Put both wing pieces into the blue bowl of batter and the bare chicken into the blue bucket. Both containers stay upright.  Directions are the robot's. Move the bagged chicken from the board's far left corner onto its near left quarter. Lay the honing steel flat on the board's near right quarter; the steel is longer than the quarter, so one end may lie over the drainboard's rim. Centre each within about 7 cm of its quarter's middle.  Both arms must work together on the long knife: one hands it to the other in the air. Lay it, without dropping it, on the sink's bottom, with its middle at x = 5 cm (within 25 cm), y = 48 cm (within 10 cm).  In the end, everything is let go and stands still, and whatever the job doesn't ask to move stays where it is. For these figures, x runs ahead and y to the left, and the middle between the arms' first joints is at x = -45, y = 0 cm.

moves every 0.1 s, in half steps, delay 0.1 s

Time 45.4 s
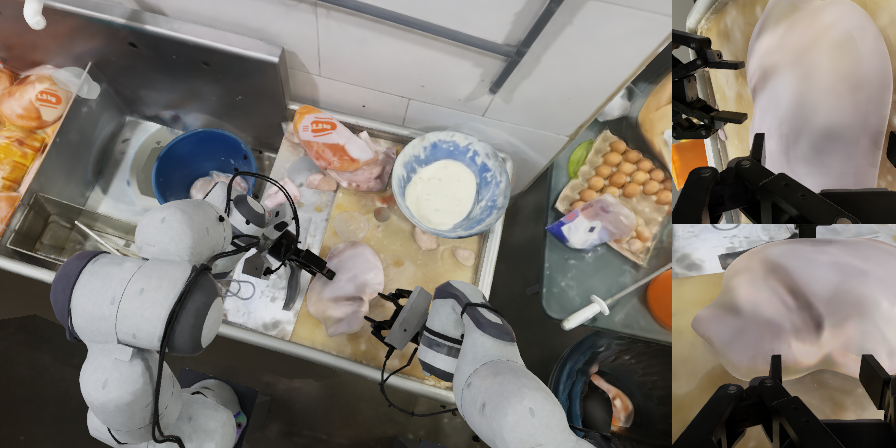C572 R523801296435565539552500586060e564655220 L497802314572553456453585526088e437665280

R501508504 L500502502
R503502503
R505496503 L498496498
R504492501 L498496498
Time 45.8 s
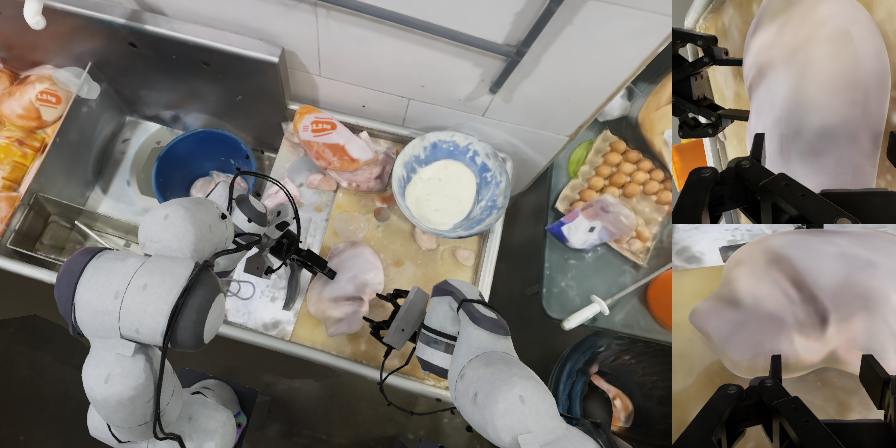C572 R523803296435565538551500586060e562657222 L498803314572553456454585527088e437665281

R504492499 L498496498
R502492498 L498496498
R500492498 L498496498
R499492496 L498496498
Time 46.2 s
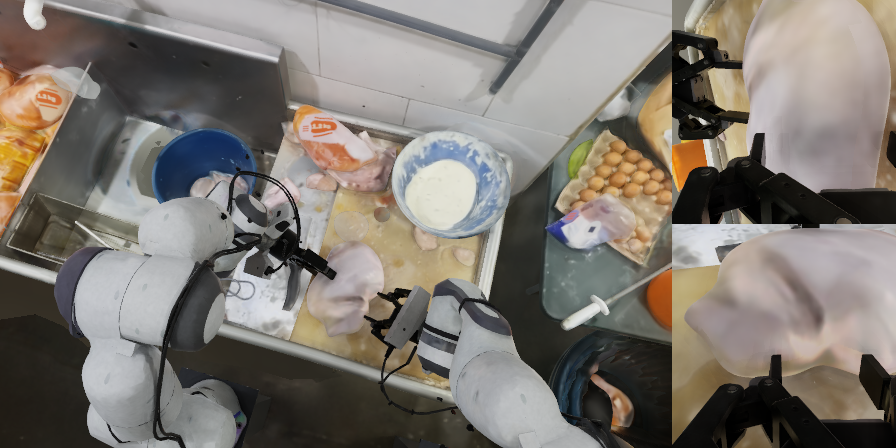C572 R523803297435565539551500586060e562656223 L498803314572553456454585527088e437665281

R499492496 L498496498
R499492496 L498496498
R496492499 L500496498
R492494500 L499496496
R490496502 L505498495
R487498505 L510498492
R487500505 L514498489
